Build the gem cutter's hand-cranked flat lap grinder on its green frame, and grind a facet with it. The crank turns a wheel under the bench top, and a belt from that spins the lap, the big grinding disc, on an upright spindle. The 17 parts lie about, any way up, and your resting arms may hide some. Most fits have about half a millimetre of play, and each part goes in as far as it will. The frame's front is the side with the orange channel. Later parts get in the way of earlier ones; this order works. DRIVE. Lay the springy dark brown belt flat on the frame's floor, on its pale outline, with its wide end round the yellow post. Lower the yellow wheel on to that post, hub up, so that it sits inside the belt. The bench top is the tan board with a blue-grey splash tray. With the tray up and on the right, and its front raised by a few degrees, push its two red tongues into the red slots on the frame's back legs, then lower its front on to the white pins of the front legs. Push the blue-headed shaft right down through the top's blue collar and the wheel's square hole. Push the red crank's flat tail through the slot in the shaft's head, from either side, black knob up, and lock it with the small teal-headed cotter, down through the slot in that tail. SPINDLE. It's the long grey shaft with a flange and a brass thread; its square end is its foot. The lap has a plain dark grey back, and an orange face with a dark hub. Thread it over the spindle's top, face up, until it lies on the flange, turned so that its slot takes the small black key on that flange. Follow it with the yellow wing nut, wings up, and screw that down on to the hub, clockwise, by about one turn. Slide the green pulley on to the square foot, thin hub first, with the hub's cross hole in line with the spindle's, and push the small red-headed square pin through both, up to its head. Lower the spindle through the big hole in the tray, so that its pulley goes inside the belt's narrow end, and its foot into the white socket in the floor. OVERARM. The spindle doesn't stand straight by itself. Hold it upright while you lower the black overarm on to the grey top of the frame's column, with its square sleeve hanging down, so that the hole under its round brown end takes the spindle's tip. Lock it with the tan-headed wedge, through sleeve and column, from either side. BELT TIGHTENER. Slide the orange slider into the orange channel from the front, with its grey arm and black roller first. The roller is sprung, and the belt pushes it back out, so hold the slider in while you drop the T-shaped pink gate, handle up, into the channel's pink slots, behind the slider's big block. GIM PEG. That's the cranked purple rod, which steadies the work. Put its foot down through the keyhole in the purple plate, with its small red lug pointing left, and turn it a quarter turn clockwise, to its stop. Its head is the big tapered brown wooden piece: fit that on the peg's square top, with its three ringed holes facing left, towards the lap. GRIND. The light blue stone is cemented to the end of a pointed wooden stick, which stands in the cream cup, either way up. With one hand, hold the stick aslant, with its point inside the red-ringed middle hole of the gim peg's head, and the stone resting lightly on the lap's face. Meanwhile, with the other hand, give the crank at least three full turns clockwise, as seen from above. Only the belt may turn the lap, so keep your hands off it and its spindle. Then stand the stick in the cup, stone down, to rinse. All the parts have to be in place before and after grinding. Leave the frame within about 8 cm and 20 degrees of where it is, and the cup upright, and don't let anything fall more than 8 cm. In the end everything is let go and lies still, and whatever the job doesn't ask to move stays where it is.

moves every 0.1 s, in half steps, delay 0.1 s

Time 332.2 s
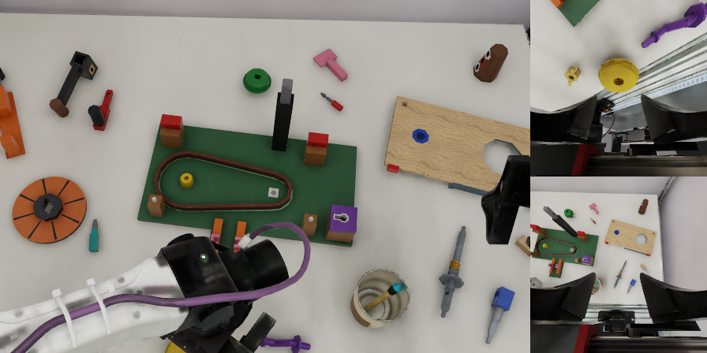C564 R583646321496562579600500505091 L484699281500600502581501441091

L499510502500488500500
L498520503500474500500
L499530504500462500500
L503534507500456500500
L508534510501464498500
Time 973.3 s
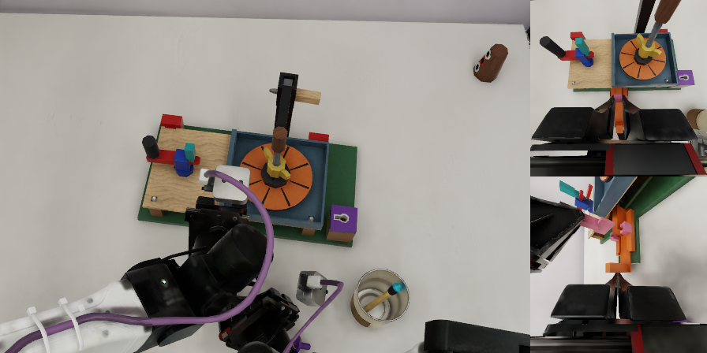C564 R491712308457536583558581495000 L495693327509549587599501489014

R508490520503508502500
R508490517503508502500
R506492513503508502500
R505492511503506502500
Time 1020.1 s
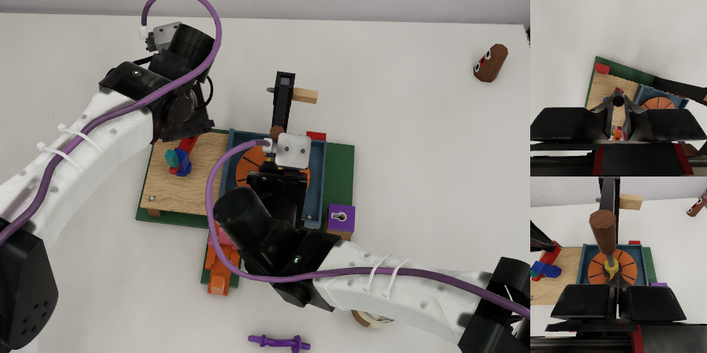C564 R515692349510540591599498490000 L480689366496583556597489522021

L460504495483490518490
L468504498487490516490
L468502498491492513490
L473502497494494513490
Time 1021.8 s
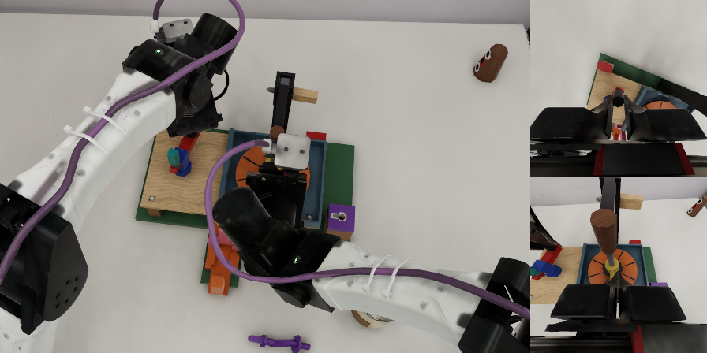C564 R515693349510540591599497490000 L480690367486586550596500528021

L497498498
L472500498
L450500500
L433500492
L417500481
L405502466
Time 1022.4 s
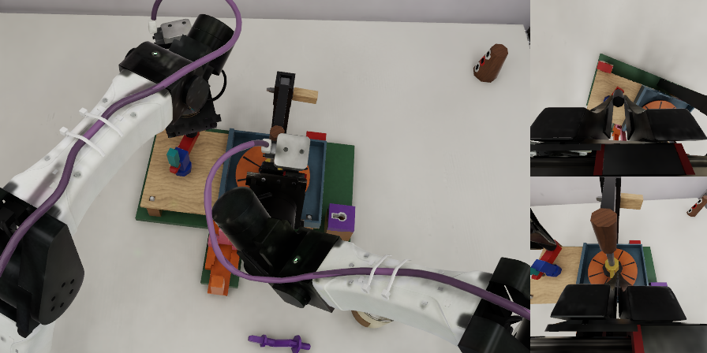C564 R515693349510540591599497490000 L480690367490585552596495527021

L396504450494500508490
L396506436489496512490
L401506422486496514490
L419506412481498514490
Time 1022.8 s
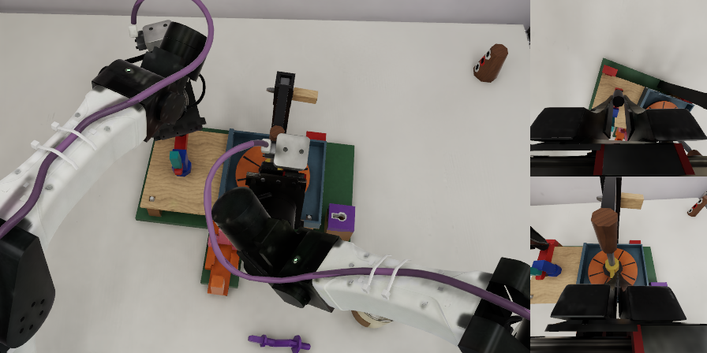C564 R515693349510540591599497490000 L475689367492581558596490526021

L428506413477500516490
L431506406472498517490
L434506401469498518490
L436508395469498518490
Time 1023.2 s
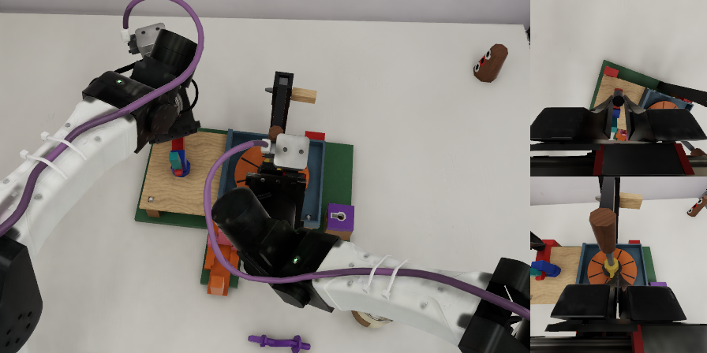C564 R515693349510540591599497490000 L474689367493579561596488526021

L436508390469498518490
L440508385469498518490
L443508383467498517490
L446508382466500516490
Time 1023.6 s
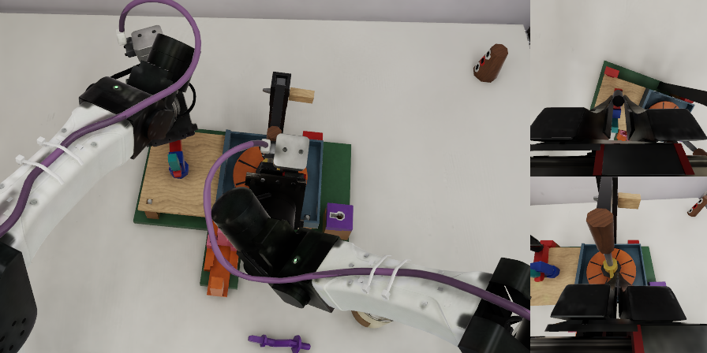C564 R514693349510540591599497490000 L472689365492578562596489527021

L451508386466502516490
L453508390464502514490
L457508392464504514490
L457508392464504514490
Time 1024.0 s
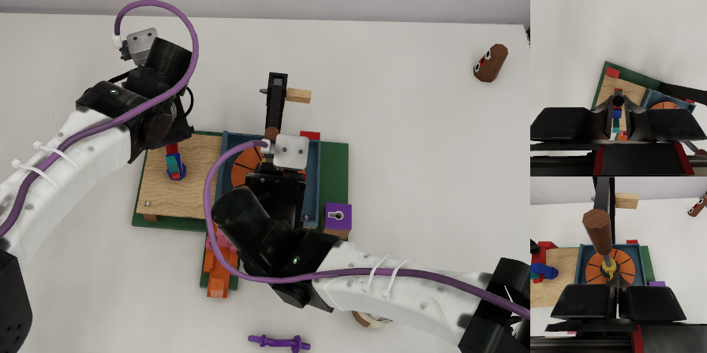C564 R514693349510540591600497491000 L471689365490578562595489528021

L457508392464504514490
L457508392464504514490
L458508393465504513490
L458508393464504514490
L452508410464504514490
L446508426464504514490
L450506442465502513490
L455506460465504513490
L465504469468504512490
L471504478472504510490
L475504483476504511490
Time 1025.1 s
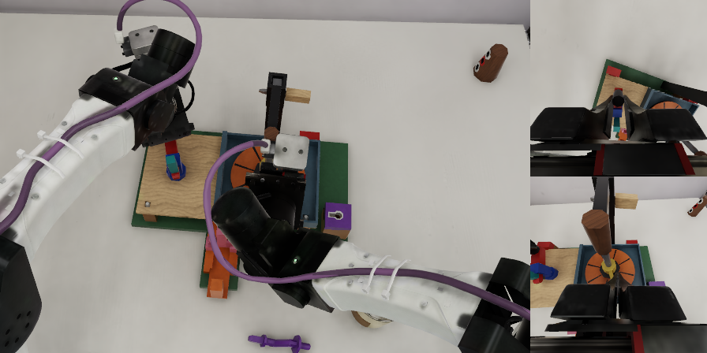C564 R514693349510540591600497491000 L471690365488582556596494529021

L475504483480504508490
L480502487484504506490
L485502490488504504490
L489500495491504503490
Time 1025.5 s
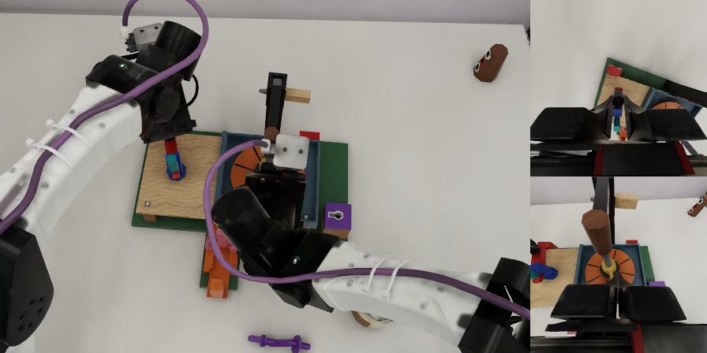C564 R514693349510540591600497491000 L471690365486584552596498529021

L492500497491504503490
L497500501492504502490
L499500502494504501490
hold
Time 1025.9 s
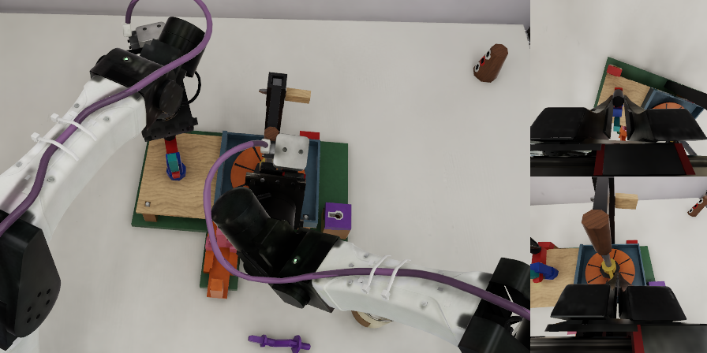C564 R514693349510540591600497491000 L471690365485585550596499529021

hold
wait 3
L498498499497504501520
L497498501497504501520
L497498501497504501519
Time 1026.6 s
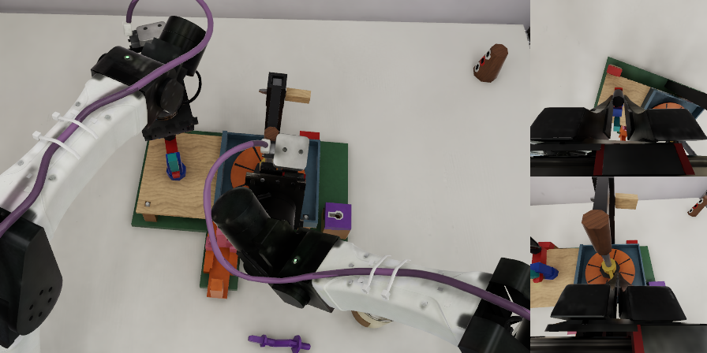C564 R513692349508540591600499491000 L470690367482584551595501531038

R507504497 L508502491493508496500
R509506497 L514506483492510494500
R509506497499502494500 L514506483492510494500
R509506497 L514506483492508494500
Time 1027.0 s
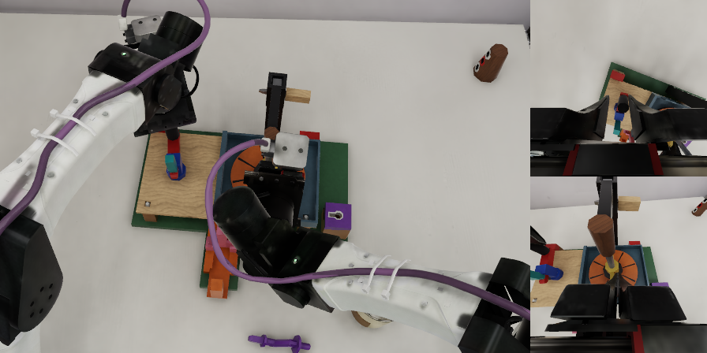C564 R513692349508539592600500492000 L469689368482584552595501531040

R509506497 L512502482492506494500
R509506497 L511500481493504496500
R509506497 L508500484495502497500
R509506497 L506498487
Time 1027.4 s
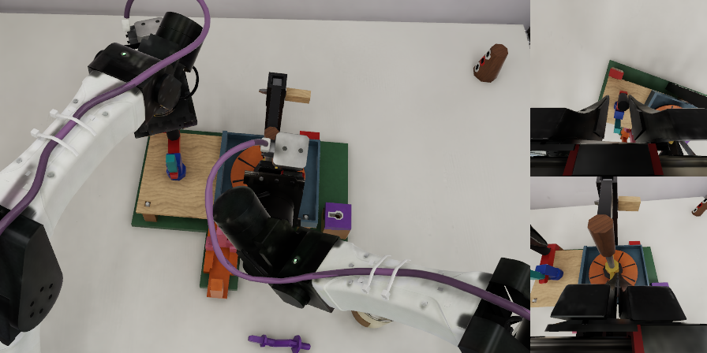C564 R513692349508539592600500492000 L470690367484585551596501529040

R509506497 L506498487
R509506497 L506498487
R509506497 L506498487
R509506497 L505496489
R507506497 L504496491
R507506497 L503496492
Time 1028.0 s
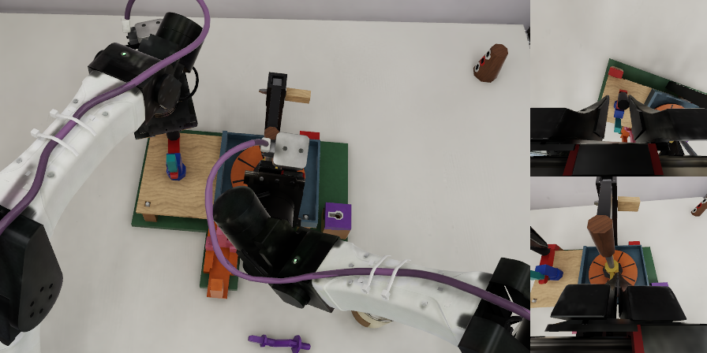C564 R513692349508539592600500491000 L470690366485586550596501528040

R507506497 L501496496
R507506497 L499494497
R507504497 L498494499
R504502498 L498494499
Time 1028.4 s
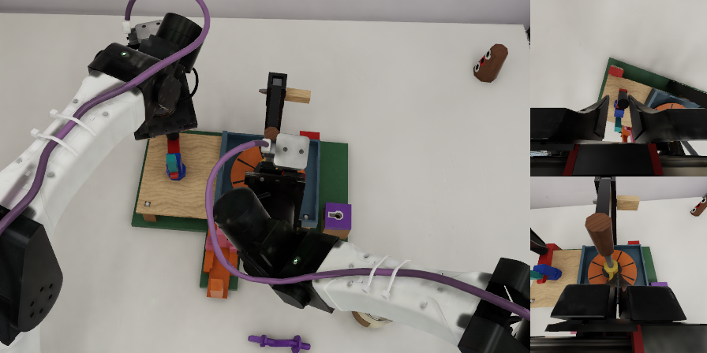C564 R513692349508539592600500491000 L470690366485586549596501528040

L498494499
L498494499
L498496499
L498496499
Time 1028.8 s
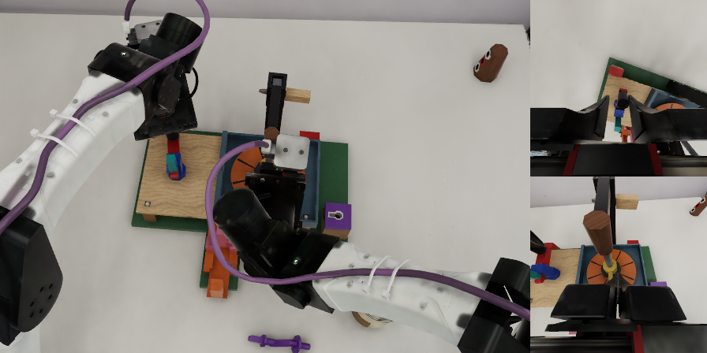C564 R514693349509540591600499491000 L470690366485586549596501528040

hold
hold
hold
R496490478 L503480488
R492482454 L508460477
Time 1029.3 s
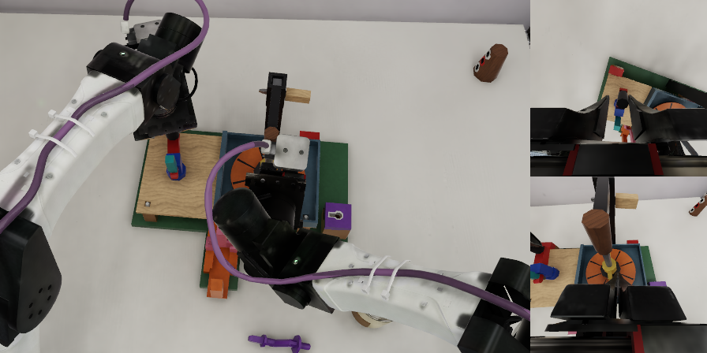C564 R514693349509540591600498491000 L470689365485586549596500529040

R488476439497496498540 L508432474
R490468436496496499540 L506408480
R499466451496498499534 L506406494
R497470462489494491500 L503436502
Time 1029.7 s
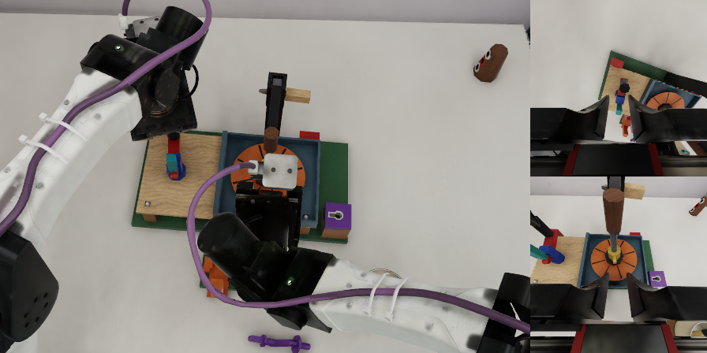C564 R512692339507542590600493496038 L471678362486586549596500528040

R488472468483486482500 L501476498
R479474467478478476500
R475480462472472474500 L506502506
R478494457466466468500 L508498513
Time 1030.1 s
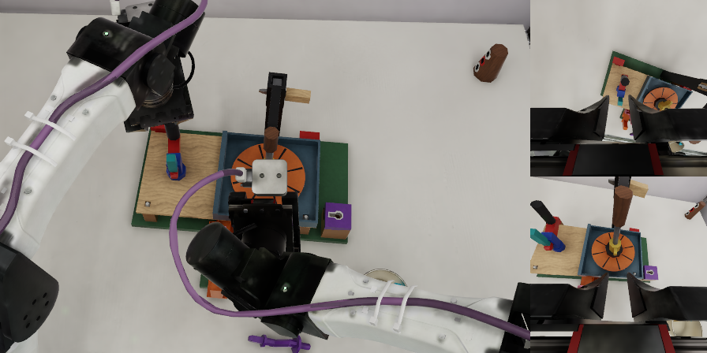C564 R510689334506548587598482503038 L470675360485587547596501528040

R482500455463464466500 L510498514
R485506454463462466500 L510498514
R484510451461462464500 L508500513
R487516448461460464500 L507504512
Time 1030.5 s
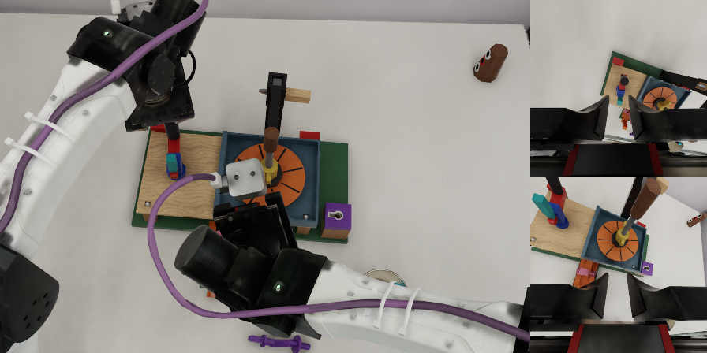C564 R509689329503559581593470519038 L471674360485586549596501528040

R487516448460460463500 L505508511
R491522446460460463500 L503510509
R492526444458460462500 L503512507
R496528442458460462500 L503510507
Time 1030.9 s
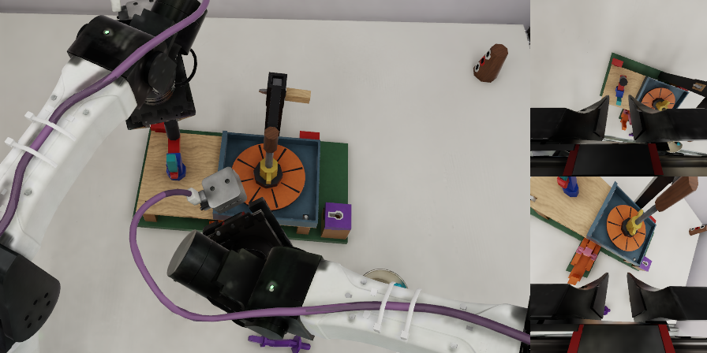C564 R509690321501572570581459542038 L471674361485586549596501529040

R497526440457460464500 L501504506
R498526438457460464500
R501524438456460466500
R502524436456460466500
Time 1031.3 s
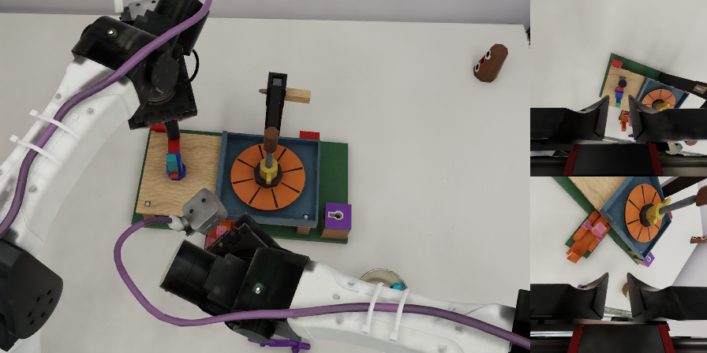C564 R509693314503582557564455562038 L471675362485586549596500529040

R504524436455460467500
R506526434453460469500
R507526432453460469500
R508526431452462471500
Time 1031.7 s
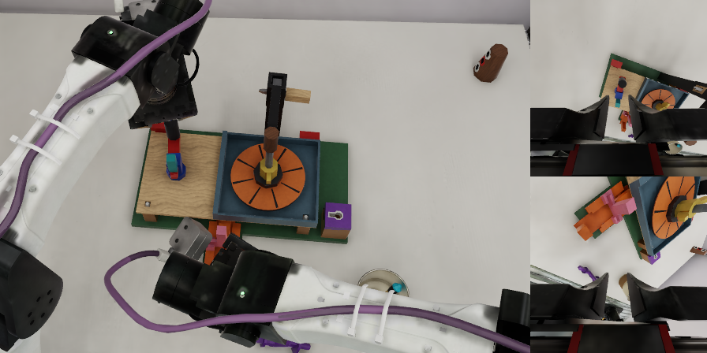C564 R511695306508590542545459579038 L471675362485586549596500529040

R509526429452462471500
R511526430451464472500
R510526435453466476500
R508522445460474481500
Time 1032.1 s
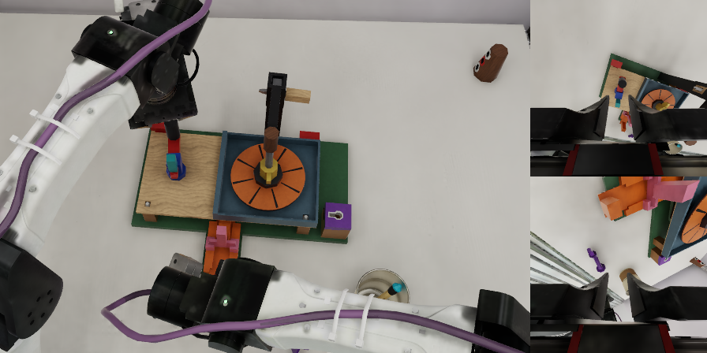C564 R513699299514595529527468591038 L471675362485586549596500529040

R507520454464478486500
R504518462469484489500
R502518465472486491500
R501518469477488492500
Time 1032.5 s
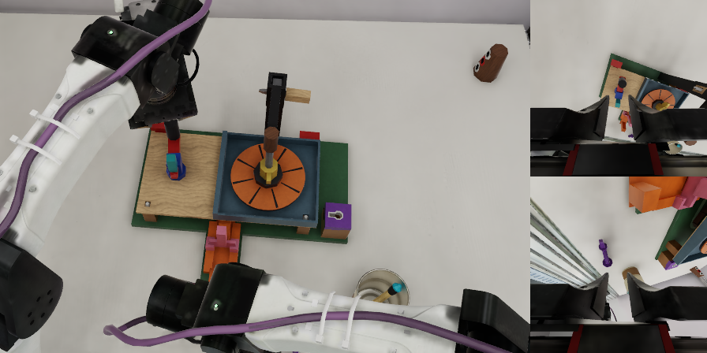C564 R514701295519596519516478596038 L471675362485586549596500529040

R501520469477490492500
R504520469478490490500
R506522470478492490500
R506518473481494492500
